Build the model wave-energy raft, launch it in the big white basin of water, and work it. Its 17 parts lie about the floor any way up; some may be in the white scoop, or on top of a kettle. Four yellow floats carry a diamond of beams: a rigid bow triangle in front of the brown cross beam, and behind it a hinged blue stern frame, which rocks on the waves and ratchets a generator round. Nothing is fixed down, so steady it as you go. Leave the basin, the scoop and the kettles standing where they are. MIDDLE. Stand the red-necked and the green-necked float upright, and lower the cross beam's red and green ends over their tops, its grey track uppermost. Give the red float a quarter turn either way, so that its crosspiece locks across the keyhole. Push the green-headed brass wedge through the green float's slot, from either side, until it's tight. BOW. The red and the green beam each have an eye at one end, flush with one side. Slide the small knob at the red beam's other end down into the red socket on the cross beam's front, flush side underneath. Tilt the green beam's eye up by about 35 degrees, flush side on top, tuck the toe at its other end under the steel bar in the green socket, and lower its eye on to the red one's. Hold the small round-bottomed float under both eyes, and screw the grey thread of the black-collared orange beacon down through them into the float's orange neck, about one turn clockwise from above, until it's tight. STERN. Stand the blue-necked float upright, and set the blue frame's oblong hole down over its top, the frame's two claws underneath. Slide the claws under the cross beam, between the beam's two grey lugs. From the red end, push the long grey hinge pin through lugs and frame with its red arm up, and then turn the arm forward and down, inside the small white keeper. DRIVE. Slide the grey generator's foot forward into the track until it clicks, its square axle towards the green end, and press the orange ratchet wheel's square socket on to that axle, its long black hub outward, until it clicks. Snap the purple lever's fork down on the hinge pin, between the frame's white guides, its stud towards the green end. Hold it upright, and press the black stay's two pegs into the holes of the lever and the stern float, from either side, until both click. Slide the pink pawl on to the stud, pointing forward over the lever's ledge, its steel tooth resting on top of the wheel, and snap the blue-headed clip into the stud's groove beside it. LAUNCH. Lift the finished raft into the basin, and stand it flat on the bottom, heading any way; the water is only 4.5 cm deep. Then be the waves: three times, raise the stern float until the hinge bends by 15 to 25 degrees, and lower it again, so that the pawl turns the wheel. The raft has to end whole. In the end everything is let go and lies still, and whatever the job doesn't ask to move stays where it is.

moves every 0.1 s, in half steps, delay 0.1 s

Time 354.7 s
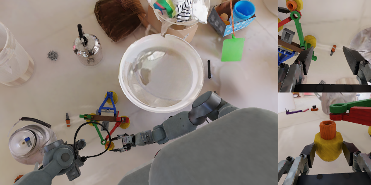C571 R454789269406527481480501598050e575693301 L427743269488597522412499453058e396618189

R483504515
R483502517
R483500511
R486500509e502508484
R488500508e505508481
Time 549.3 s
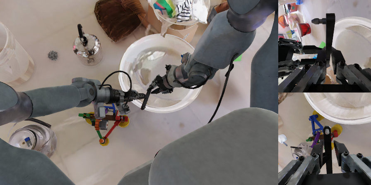C571 R511713324448585499579548462023e560557322 L512712319584553514446584503010e419594273

R535446505502502501519e591454471
R521466506502502501519e596478490
R509476504499502502531
R509478504500500500522
R510488502500500500514e547496495
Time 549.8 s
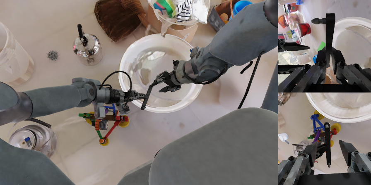C571 R516704324448585499579548462055e573550317 L512712319584553514446584503010e419594273

R506496502e542502503
hold
hold
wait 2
L478488496e487490484
L429460483e462466442
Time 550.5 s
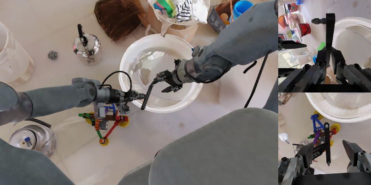C571 R517703325447585499579548462059e577550317 L511712318584553513446584503010e416592268

L379428468e438444394
L363410455e434438362
L384416450e444452362
L430440464e467472403
L474472485e488488459
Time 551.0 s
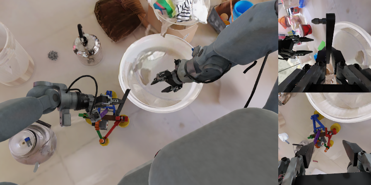C571 R517703325447585499579548462059e578550317 L483695308584553514446584502010e406583247

L497490497
hold
hold
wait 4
R493504502e496504505
R478514502500500506500e484520524
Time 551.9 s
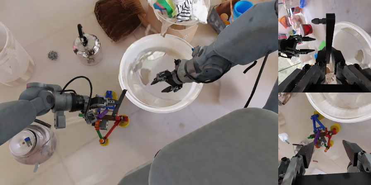C571 R517703325447585499579548462059e576552319 L483693307584553514446584503010e404582243

R455532504499498514500e470546549
R440550500496498520500e458572569
R427562495493498523500e452596578
R419570483491500529500e449616581
R415572475489502532500e450634577
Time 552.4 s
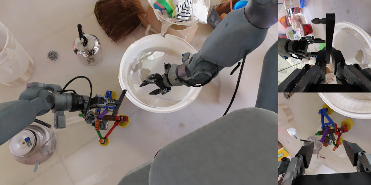C571 R500714325431572497567562460059e569569332 L483693307584553514446584503010e404582243

R422574463488504532500e457644567
R430568460488506532500e463646552
R442560456488506530500e470640538
R457550457491508524500e478622524
R468538466493508519500e484596513
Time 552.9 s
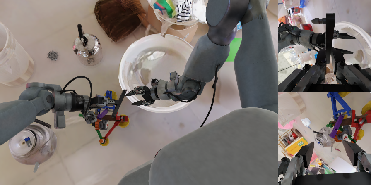C571 R484727317415553496548573452059e561598344 L483693307584553514446584503010e404582243

R482522476496504511500e491560505
R492510488e495526502
R497502497
hold
hold
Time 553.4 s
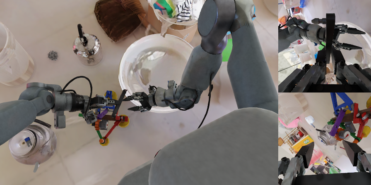C571 R481730313412547497541575448059e559612346 L483693307584553514446584503010e404582243

hold
R489506496497504503500e497516501
R468518488487514506500e499548502
R447534477475528509500e500588500
R434548470467540513500e505622493
R438562465461548511500e511642483
R452570468459552506500e517644472
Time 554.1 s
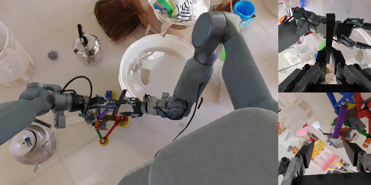C571 R469740309410541513518564425059e560630344 L483693307584553514446584503010e404582243

R471572476461552502500e522630466
R486562482468544500500e520604465
R496542488481528499500e515566474
R499518497492512499500e509528488
R501504503
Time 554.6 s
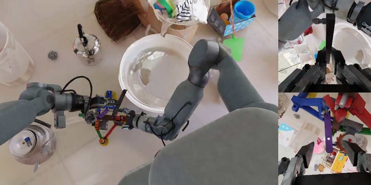C571 R464752305416546530493545411059e563653338 L483693307584553514446584503009e404582243

R500500504
hold
hold
R480516507500500500484
R460530514502498501484
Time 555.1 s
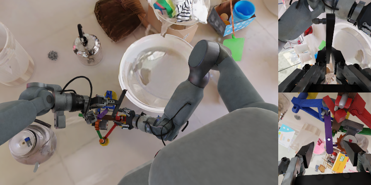C571 R464753306417547530493544411055e563655337 L483693307584553514446584503009e404582243

R466520510501498503488
R472516511502500501486e509526488
R469520507500500500488e512530485
R471520512499502502492
R481512510
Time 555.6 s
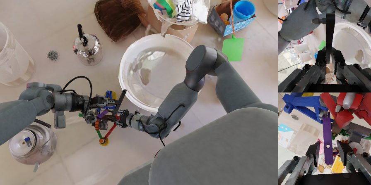C571 R456758309416546530493545411033e563659335 L483693307584553514446584503009e404582243

R481508503
R482508502e510518491
R484506502e516520491
R491508507
R490506505
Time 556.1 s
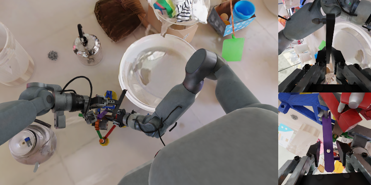C571 R452760310416545530493545411033e563663333 L483693307584553514446584503009e404582243

R490504503
R489504500e512514492
R489504500e516518491
R494506504
R497502503500500500466
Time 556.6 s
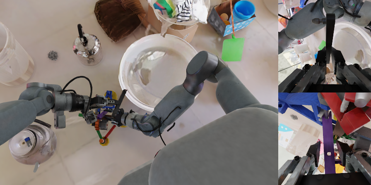C571 R450761310416545529493545411033e565665332 L483693307584553514446584503009e404582243

R499500502500500500466
R500500500500500500477
R500500500500500500481
R500500500500500500481
R500500500500500500481
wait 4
R502502505493500502490
R505504510486498503490
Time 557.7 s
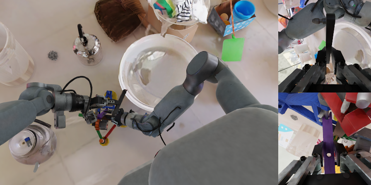C571 R450761311416545529493544410020e566665332 L483693307584553514446584503010e404582243

R506504513483498504490
R506504513483500504490
R504504512481500503490e531498503
R504502512480500501490e530496505
R505502510480502501490
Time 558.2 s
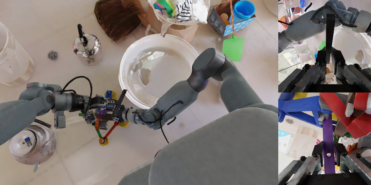C571 R450762313414546521493530405020e571663333 L483693307584553514446584503010e404582243

R505502509480502501490
R505502509478500500490
R505504509478500500490
R505504509478500500490
R505504509478500500490
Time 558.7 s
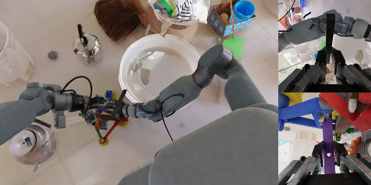C571 R451761315413548511492509401020e576661335 L483693307584553514446584503010e404582243

R505504504487500499490
R504506501
R504506500
R504506500
R504506500
R504506500
R503504499
R503504497
R503504499
R503504499
R503504499
R503504499
R503504499
R503504499
R503502499
R503502499
R503500499
R503498499
R500496500
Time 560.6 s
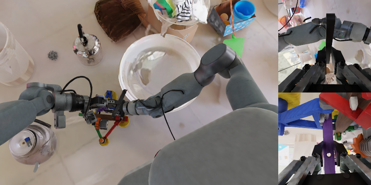C571 R451761316413549509492503400020e577660335 L483693307584553514446584503010e404582243

R500494500
R500494500
R497494501
R497496501
R497496501
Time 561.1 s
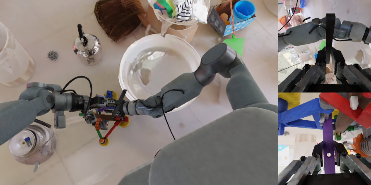C571 R451761316413549508492503400020e577660335 L483693307584553514446584503010e404582243

R497496501
R497496501
R497496501
R497496501
R497496501
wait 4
R500496500
R500496500
R499496502
R499496502
R499496502
hold
hold
hold
R499500502
R499504502
R500506500
R500508500
R499506497
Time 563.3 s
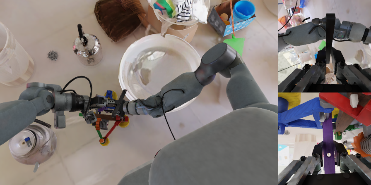C571 R451760316413549509492503400020e577660336 L483693307584553514446584503010e404582243

R499504497
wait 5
L491508505500500504491
L482514512500500511491
L476516517499500514491
L476514518499502514491e528470532
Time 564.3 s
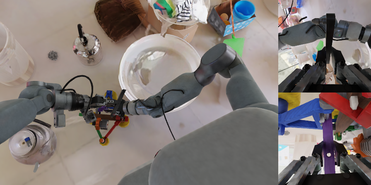C571 R451761316413549509492503400020e577660335 L481695308581557513442582502010e406581244

L476514518499502513491e533470537
L474514518500502515491
L474514516499500514491
L476514518499500513491
L474516518499500513491e528480528
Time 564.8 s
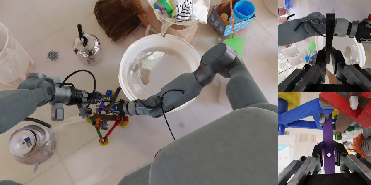C571 R451761316413549509492503400020e577660335 L475699313573567511432573502010e412575251

L474516516499502514491e533478532
L474514516500502515491
L474514518501500513491
L476514518499500513491e528486526
L476514518499502514491e534484533
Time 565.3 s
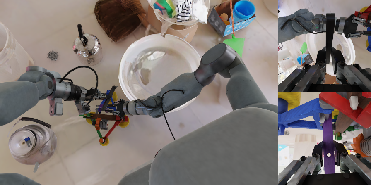C571 R451761316413549509492503400020e577660335 L470704316565575510424565502010e417572257

L474514518500502515491
L474514518501500513491
L476514518499500513491
L476514518499502513491e530492527
L476516517499502514491e530492527
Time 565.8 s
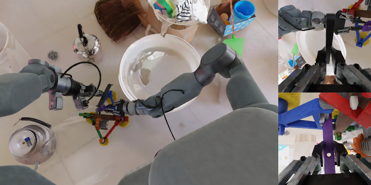C571 R451761316413549509492503400020e577660335 L465707319557582508418557503010e423570262

L474516516500502515491
L476514517501500513491
L476514517499500513491
L476516518499502514491
L476516517499502514491
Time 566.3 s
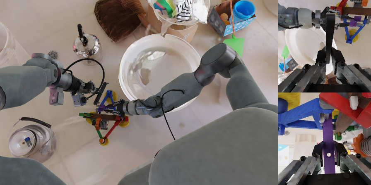C571 R451761316413549509492503400020e577660335 L458711324545589507411545504010e428569267

L476516517499500513491
L477516515499500513491e501510509
L477518515499502513491e499510508
L481516516499502513491
L478516517499502513491
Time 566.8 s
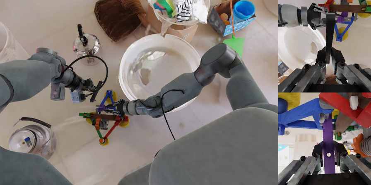C571 R451761316413549509492503400020e577660335 L453715327535593506406535505010e431570270

L481514516500502511491
L480518514500500511491e495514507
L482520512497500512491e491518507
L486522514498500510491
L485522518500502511491
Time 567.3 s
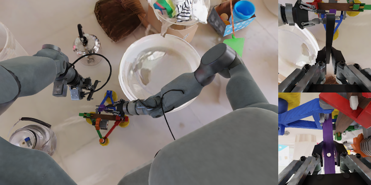C571 R451761316413549509492503400020e577660335 L448720330525597504403525505010e432573273

L483522515500502511491
L487516512501502509491
L487520510502500507491e486520503
L487524510500500506491e482526502
L493528508500500506491
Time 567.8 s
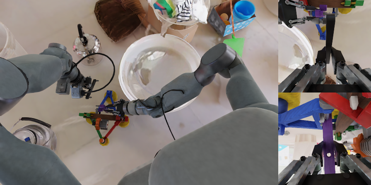C571 R451761316413549509492503400020e577660335 L444726332517599504402516506010e433577277

L491526512500500506491
L492528510500500506491
L487528510501500509491
L487528510499502508491e489528506
L491520507e481526499
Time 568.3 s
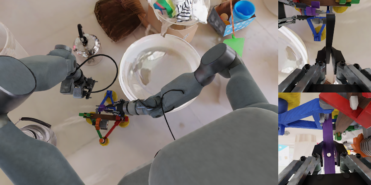C571 R451761316413549509492503400020e577660335 L442732334510599503401510507010e433582279

L496520509501500503491
L495524507
L496530505500500504491
L493530506
L495530507500500504491e488532504
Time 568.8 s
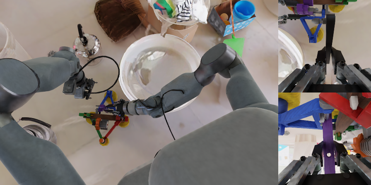C571 R451761316413549509492503400020e577660335 L440738335507600503401507507010e432587281

L493530506500500504491e484534502
L499530504500500504491
L496528505
L499530504
L499530504501500503491
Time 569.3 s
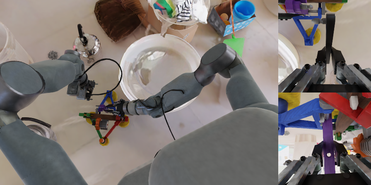C571 R451761316413549509492503400020e577660335 L439745336503600503400503508010e431594283

L500532500500500504491e490532503
L500530500e487534499
L501530498499500502491
L497530501
L499524502
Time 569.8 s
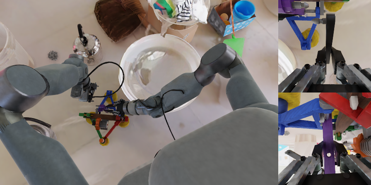C571 R451761316413549509492503400020e577660335 L439753336501600502400501508010e429601284

L503520499
L506518496e485522494
L507520494e484524492
L507518492
L507516494
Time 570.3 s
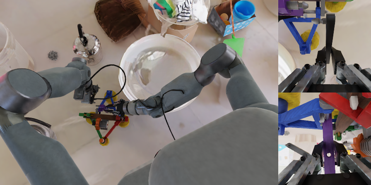C571 R451761316413549509492503400020e577660335 L441758335501600502400500508010e428606284

L503514497
L503514497
L503512497
L503510497e488516493
L503508499e487516490
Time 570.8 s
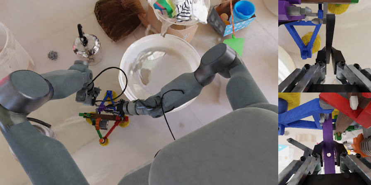C571 R451761316413549509492503400020e577660335 L442761334500600503400500508010e428608284

L504508495
L504506495
L502506494
L504508495
L505508493
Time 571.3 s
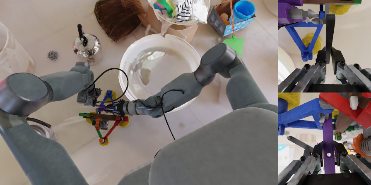C571 R451761316413549509492503400020e577660335 L443762333500600503400500508010e426610283

L507508494
L507508494
L507508494e490514494
L507508494e488514491
L504506495
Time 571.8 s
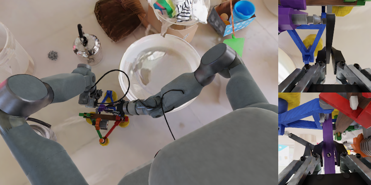C571 R451761316413549509492503400020e577660335 L444764332500600503400500508010e426611283

L501502498
L498500499
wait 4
L503502499
L507502498
L511500498500502500491
L515500500
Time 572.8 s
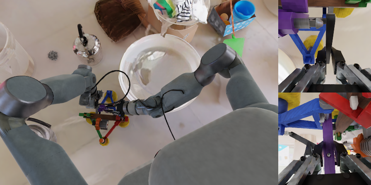C571 R451761316413549509492503400020e577660335 L445764331500600502400500508010e425612282

L514500501
R499500502 L513500501503502499491
L513500499e493504495
L513498499
L513500499
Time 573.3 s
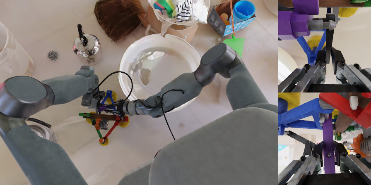C571 R451761316413549509492503400020e577660335 L447764331500600504400500510010e425612282

L509500499
L504500500
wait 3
R502500501498500499490 L504500500502502501491
R502500501 L506500500
L504500500
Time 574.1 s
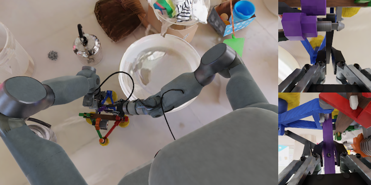C571 R451761316413549508492503400020e577660335 L449764330501600504401500510010e425613282

R502500501 L503498499
L504498501
L507498503e491504494
L509498504e491506494
L510502502
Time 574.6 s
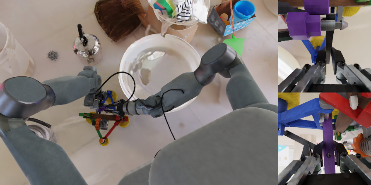C571 R451761316413549508492503400020e577660335 L449764331499600504401499511010e425613282

L511502500
L510502497
L508502497
L508502497
L508502497
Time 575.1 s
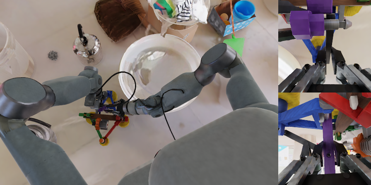C571 R451761316413549508492502400020e577660335 L450764331500600505401499511010e424614282

L508502497
L505500498
L505500498
L503500497
hold
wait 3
